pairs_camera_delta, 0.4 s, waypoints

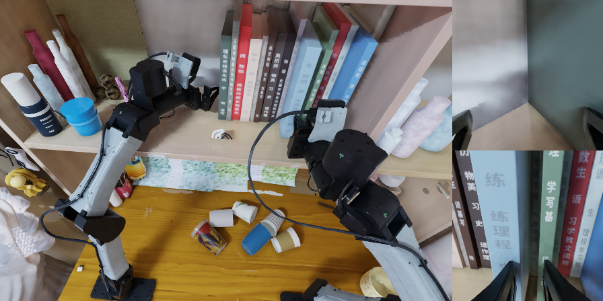R 176 -70 510, -7 -74 67, 100 -4 6, 26. L -62 -196 636, 62 -50 60, 78 49 -39, 97. Camera 868, 1 -68 -74

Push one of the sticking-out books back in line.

R: position x=+2 y=-36 z=+31 rotation rx=-0.2 ry=+3.5 rz=+4.0 | L: position x=+5 y=+2 z=-1 rotation rx=+0.0 ry=+0.3 rz=+0.2 grip=+1
